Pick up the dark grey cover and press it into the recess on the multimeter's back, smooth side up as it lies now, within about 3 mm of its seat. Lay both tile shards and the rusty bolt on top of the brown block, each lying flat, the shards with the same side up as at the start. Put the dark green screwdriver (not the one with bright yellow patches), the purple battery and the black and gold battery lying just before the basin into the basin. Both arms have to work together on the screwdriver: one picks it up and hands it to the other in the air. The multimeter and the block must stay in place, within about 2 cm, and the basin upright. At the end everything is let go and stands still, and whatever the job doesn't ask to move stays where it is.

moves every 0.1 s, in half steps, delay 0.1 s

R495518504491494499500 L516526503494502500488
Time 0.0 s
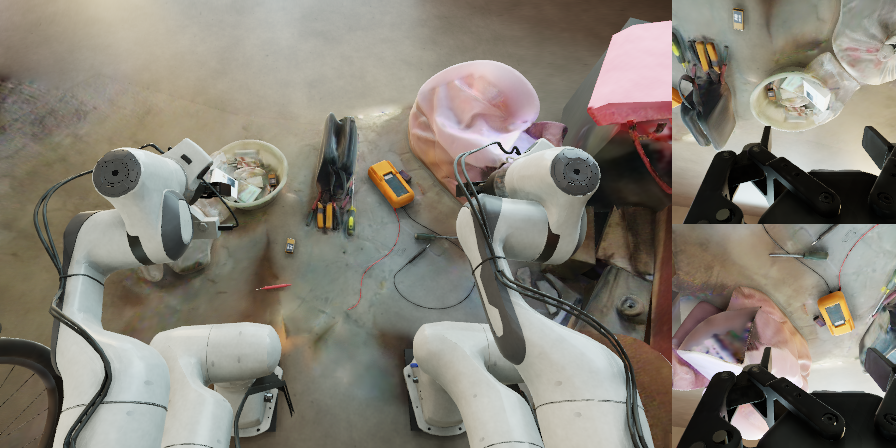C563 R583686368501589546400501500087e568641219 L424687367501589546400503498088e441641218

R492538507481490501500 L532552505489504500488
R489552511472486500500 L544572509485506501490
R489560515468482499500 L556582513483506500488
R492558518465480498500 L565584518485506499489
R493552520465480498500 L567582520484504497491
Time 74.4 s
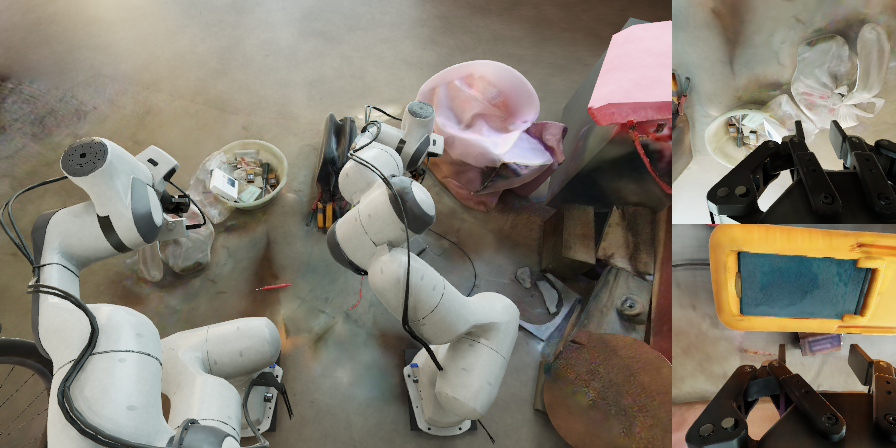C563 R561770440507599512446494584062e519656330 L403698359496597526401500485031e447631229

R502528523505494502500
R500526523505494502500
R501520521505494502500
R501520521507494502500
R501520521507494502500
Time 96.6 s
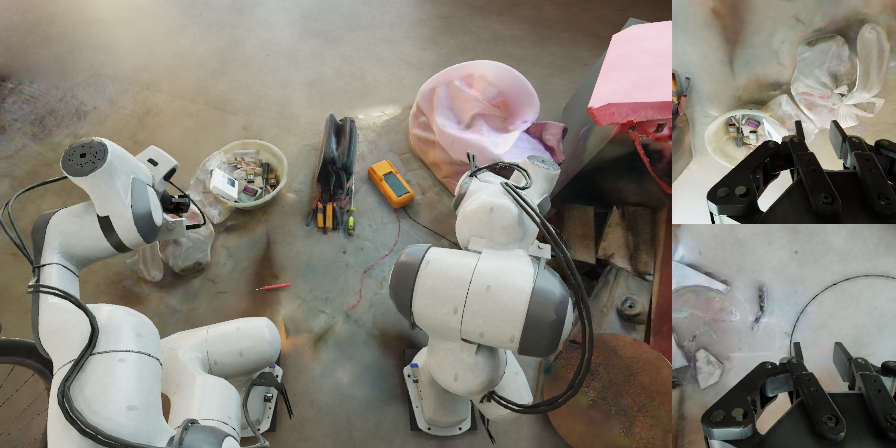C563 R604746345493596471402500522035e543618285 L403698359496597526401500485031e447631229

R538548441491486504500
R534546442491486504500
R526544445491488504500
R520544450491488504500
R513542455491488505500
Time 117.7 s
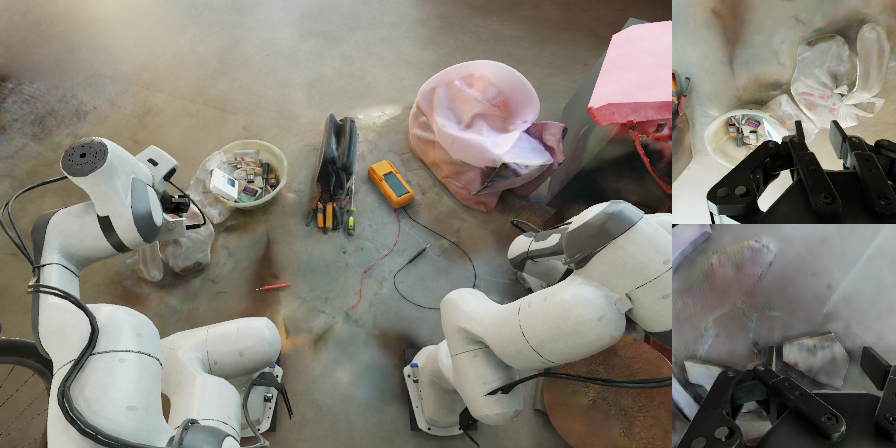C563 R645780348499600500461500592082e605623295 L403698359496597526401500485031e447631229

hold
hold
hold
R502498499500500500460
R502498499500500500460
R502498499500500500460
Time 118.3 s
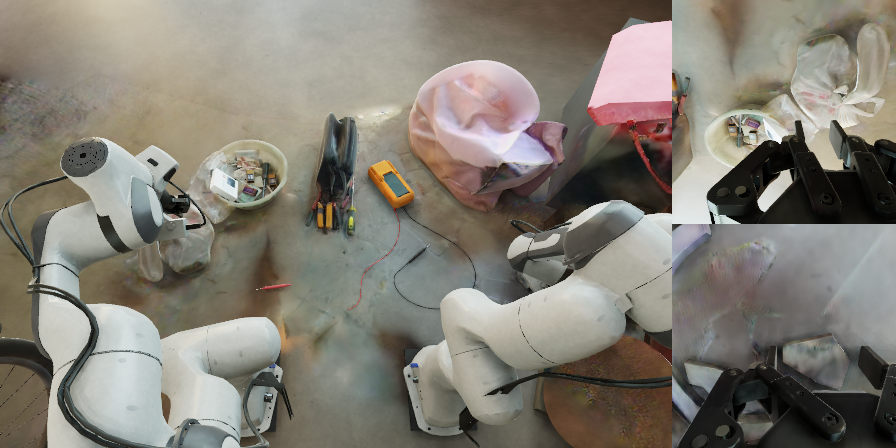C563 R645781348499600500461500592074e605623295 L403698359496597526401500485031e447631229

R502498499500500500460
R499498498500500500460
R499500498500500500460
R499500498500500500460
hold
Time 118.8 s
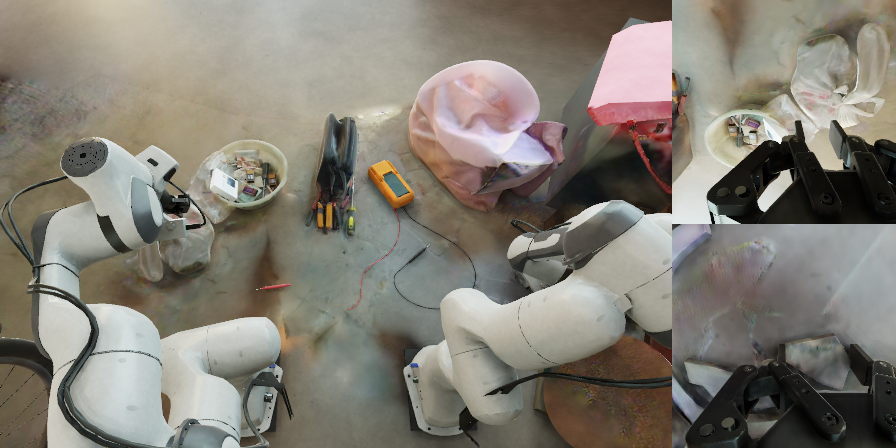C563 R645780348499600500461500592062e604622295 L403698359496597526401500485031e447631229

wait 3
R502464499500502500490
R502428499
R501386497500508500490
R498358490496512500490
R497342486494514496490
R492336486494514496490
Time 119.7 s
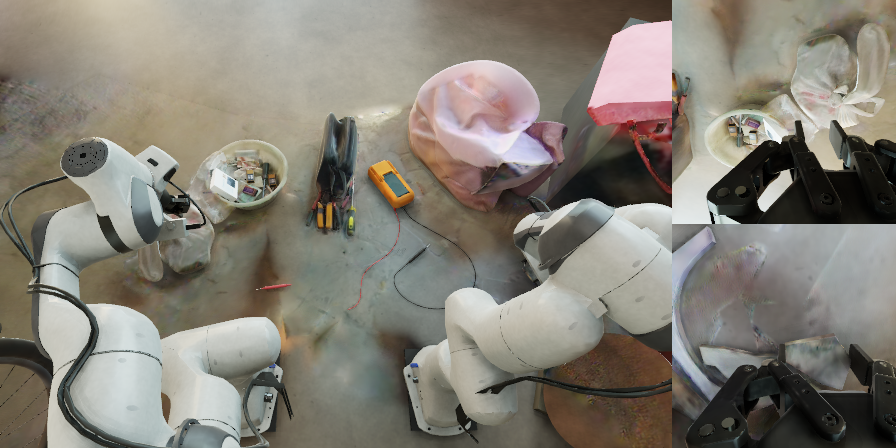C563 R647766350498600502468497595062e591618293 L403698359496597526401500485031e447631229

R508340493495514498490
R523346504496514500490
R546378521498512501490
R564410534501512504490
R575440540503514507490e571498495
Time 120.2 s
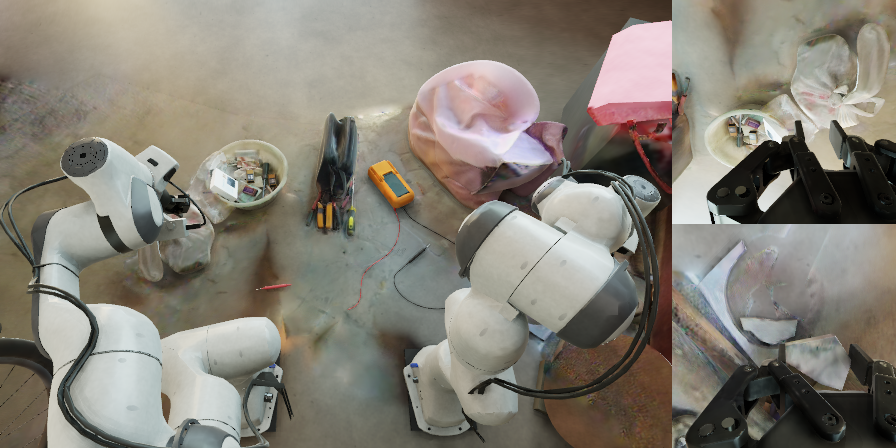C563 R652740349503600498478502598062e564615293 L403698359496597526401500485031e447631229

R586466540502516510490e609498495
R593484544502514512490
R596498551502514512490
R570506544502510512490
R569522542500512513490
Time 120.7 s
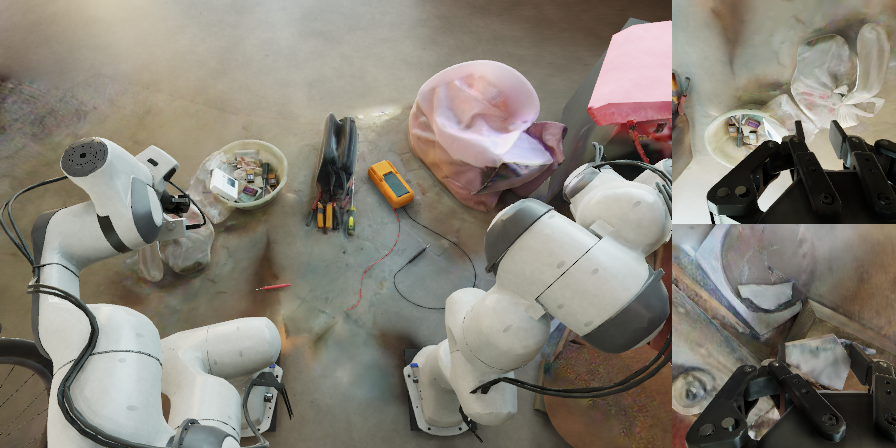C563 R666732353504600500487501599062e574615292 L403698359496597526401500485031e447631229

R568534539500512511490
R569538536499512509490
R552546532499508509490
R537550525501506508490
R523550521500502506490
